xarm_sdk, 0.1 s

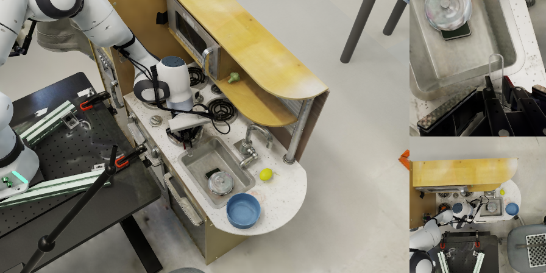R 532 -96 98, -6 -31 -95, -97 22 -1, 20. Camera 191 -794 1363, 28 46 -84, 86 -51 0
arm.set_servo_cartesian([532.2, -96.0, 98.0, -179.6, -18.2, -103.1])
arm.set_gripper_position(191)

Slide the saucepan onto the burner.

arm.set_servo_cartesian([540.5, -97.7, 95.2, -179.7, -18.6, -99.4])
arm.set_gripper_position(0)
